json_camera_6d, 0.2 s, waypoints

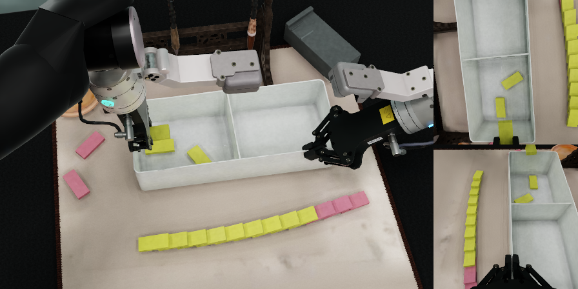R 132 11 814, -76 37 53, -13 -89 44, 2. L -98 -16 781, 6 32 95, 12 94 -33, 19. Camera 804, 0 -44 -90
{"right": {"position": [0.132, 0.011, 0.814], "rotation": [-0.639, -0.260, -0.724, -0.132, -0.891, 0.436], "gripper": 0.002}, "left": {"position": [-0.098, -0.016, 0.781], "rotation": [0.991, -0.130, -0.024, 0.116, 0.939, -0.325], "gripper": 0.019}}

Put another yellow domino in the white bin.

{"right": {"position": [0.132, 0.011, 0.814], "rotation": [-0.639, -0.259, -0.724, -0.133, -0.890, 0.436], "gripper": 0.000}, "left": {"position": [-0.093, -0.021, 0.812], "rotation": [0.991, -0.130, 0.014, 0.128, 0.943, -0.307], "gripper": 0.005}}
